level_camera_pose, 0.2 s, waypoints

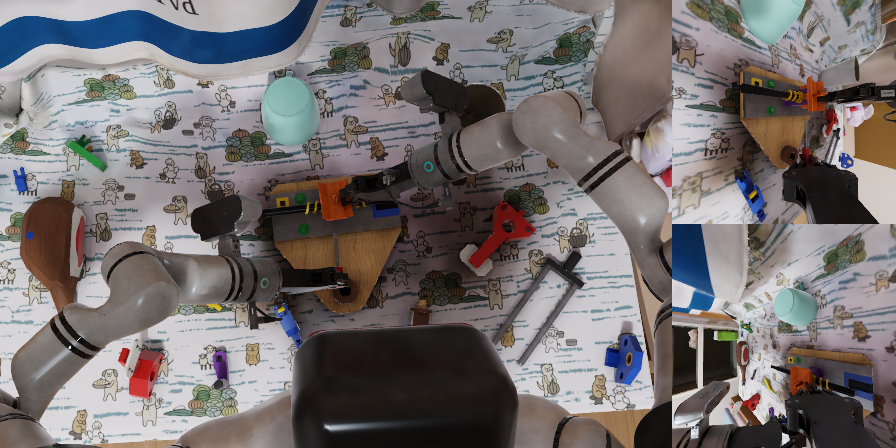R 20 869 216, -68 72 -11, 71 69 9, 4. L -1 882 97, 65 76 7, 75 -65 8, 12. Camera 964, 0 98 20, 100 0 0
R505717304432572489571569509004 L500721274565576507575435508012

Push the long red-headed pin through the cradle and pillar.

R505717304432572489571569509000 L501721279570571509570429509000
